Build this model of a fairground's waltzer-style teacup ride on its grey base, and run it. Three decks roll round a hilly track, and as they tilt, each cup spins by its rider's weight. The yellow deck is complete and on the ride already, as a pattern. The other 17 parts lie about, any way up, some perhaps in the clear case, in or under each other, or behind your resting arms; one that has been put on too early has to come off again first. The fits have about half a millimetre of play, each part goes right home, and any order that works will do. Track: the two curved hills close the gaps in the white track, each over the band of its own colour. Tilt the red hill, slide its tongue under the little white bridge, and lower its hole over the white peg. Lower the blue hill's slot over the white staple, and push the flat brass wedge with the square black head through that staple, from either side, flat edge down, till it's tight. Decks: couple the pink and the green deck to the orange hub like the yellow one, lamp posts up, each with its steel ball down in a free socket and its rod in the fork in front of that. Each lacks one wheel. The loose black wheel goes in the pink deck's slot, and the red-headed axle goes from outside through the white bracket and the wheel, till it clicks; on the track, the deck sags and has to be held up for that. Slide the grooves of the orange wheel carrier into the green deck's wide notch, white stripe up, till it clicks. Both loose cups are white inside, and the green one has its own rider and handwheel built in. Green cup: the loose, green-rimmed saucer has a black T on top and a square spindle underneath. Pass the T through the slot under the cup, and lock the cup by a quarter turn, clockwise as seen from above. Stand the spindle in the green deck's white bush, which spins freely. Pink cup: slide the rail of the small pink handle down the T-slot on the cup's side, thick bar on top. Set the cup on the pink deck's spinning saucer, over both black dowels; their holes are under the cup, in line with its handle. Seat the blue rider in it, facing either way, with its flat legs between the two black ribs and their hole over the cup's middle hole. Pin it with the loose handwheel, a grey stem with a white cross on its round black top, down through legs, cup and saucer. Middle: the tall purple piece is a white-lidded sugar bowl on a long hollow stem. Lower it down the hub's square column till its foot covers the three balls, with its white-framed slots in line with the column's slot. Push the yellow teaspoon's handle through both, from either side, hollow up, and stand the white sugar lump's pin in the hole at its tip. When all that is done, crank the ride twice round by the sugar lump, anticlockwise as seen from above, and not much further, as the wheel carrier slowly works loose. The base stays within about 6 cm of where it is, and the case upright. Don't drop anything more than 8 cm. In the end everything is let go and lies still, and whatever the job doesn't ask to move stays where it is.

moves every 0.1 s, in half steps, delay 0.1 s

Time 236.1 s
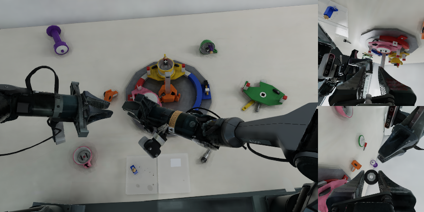C564 R472637316414531540472405515029 L461635315578559519463520591027

L514500501494500494500
L510496498496502494500
L510496498496502494500
L510496498496502494500
L510496498496502494500
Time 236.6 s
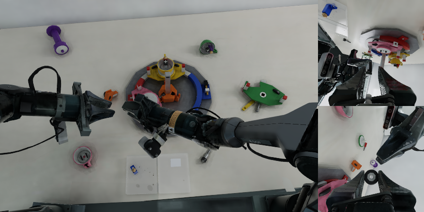C564 R472637316414531540472405515029 L462635315579559519463521590027

L508494498
L506494498
L504494498
L502496500
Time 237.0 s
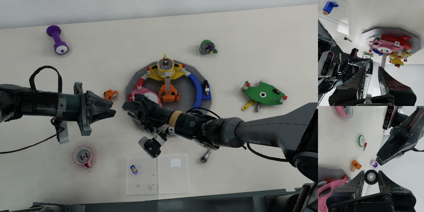C564 R472637316414531540472405515029 L463635315580557517464523590027

L502498500
hold
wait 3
L512508503
L522516505
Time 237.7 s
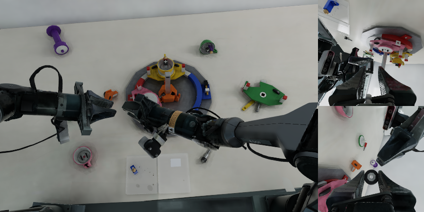C564 R472637316414531540472405515029 L463635315581557517464524590027

L520516507
L516518507
L514518505
L510516502
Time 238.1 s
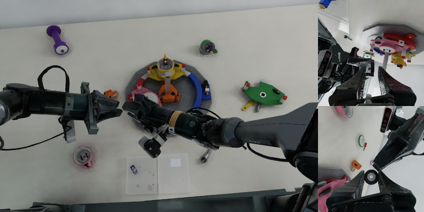C564 R472637316414531540472405515029 L467636316581556516465525590027

L508516502
L508518500
L510518500
L510518500
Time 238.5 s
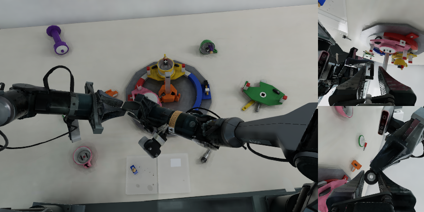C564 R472637316414531540472405515029 L469637317581556517464525590027

L508518500
L502514498
L498512498
L498510498
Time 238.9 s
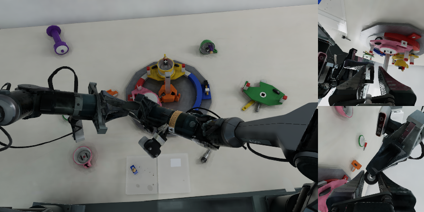C564 R472637316414531541472405515029 L471639317581556517465525590027

L498510498
L496510496
L496508496
L496506498
L498504500
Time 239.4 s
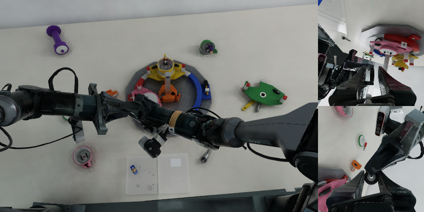C564 R472637316414532541472405515029 L471639317581557517464524590027

hold
L500502498502500500472
L500500498502500500472
L500500500500500500487
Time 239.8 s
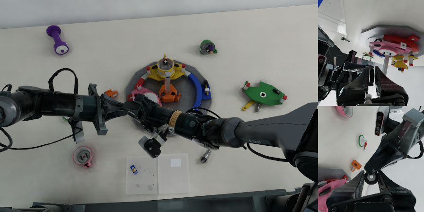C564 R472637316414532540472405515029 L470640317580557517464524590010

L500498500500500500494
L500498500500500500494
L500498500500502500494
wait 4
R500498500500500500514
R500498500500500500509
R500500500500500498506
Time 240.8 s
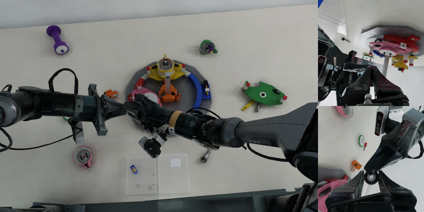C564 R472637316414532540472405515034 L470640317580557517464523590007

hold
hold
hold
R510496498
R520492495498502498500
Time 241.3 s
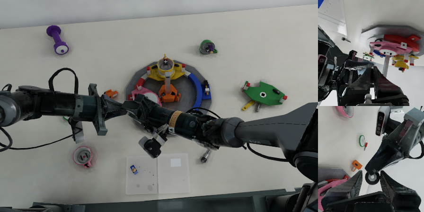C564 R472638316414532540472405515037 L471640317580557517465523591007

R539484490496504500500 L504510492504512508494
R553478489494506502500 L507520482507524516494
R564468505486516505500 L507526478509532522494
R569460521480524509500 L505530478511534525494
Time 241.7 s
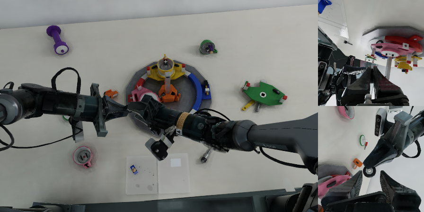C564 R477635314415533541472406517037 L471641315579560512471521593007

R555466525482522507500 L503524486509526520494
R559466527480526509500 L498524490511526521494
R565466527475528511500 L498526490513530523494
R553476523480524509500 L496522494509522518494
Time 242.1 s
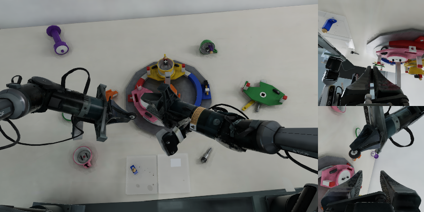C564 R486628317419533548479407529037 L472644312573568501485514598007

R557476523477526513500 L496524496511526521494
R567472521475530515500 L494526496513530523494
R579468522471534519500 L492528498517534527494
R583466520469536520500 L490528500519536527494
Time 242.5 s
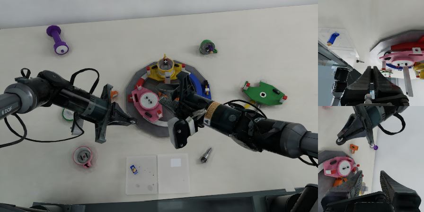C564 R496623320424534556490410542037 L472648310565575493501508600007

R583470514469536520500 L488526503519536527494
R584474510469536520500 L488524507521536527494
R584478506471536523500 L485522511521538527494
R582482502471536525500 L485522515521538527494
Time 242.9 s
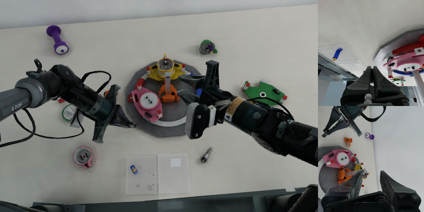C564 R509617323432535564508417555037 L471651310552585488521501598007

R580484498471534525500 L487520519523538527494
R580486496471534527500 L487518521523536525494
R579488490473534527500 L489514525525536525494
R577492486475532525500 L489512529525536525494
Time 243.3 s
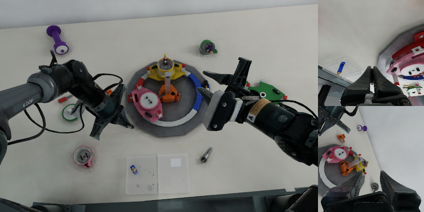C564 R521613322441537572531428562037 L469654312537592487541497591007

R573496484477532525500 L492510536527538525494
R573498482475532529500 L494508540527538523494
R569500477474532531500 L496504542527536523494
R567502475474532531500 L498500544527536521494
